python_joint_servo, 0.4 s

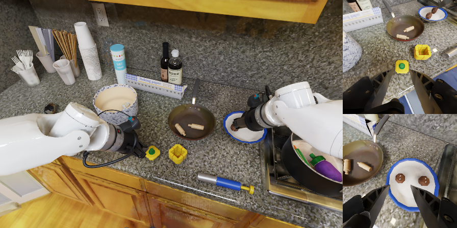R joints 31 -57 -46 -74 121 40 2, 638 -178 87, 48 22 -85, 40 -92 -1, 47. L joints -56 -24 57 -123 -119 40 17, 454 169 92, 48 -31 -82, -54 -84 0, 39. Camera 87 -15 668, 68 15 -72, 21 -98 0
right.servo_j([0.540, -0.991, -0.799, -1.298, 2.106, 0.692, 0.039])
right.gripper.move(0.047)
left.servo_j([-0.983, -0.423, 0.995, -2.150, -2.072, 0.701, 0.305])
left.gripper.move(0.039)

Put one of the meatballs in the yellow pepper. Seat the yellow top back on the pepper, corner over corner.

right.servo_j([0.552, -1.002, -0.820, -1.298, 2.115, 0.686, 0.045])
right.gripper.move(0.048)
left.servo_j([-0.950, -0.441, 0.999, -2.148, -2.063, 0.670, 0.310])
left.gripper.move(0.040)
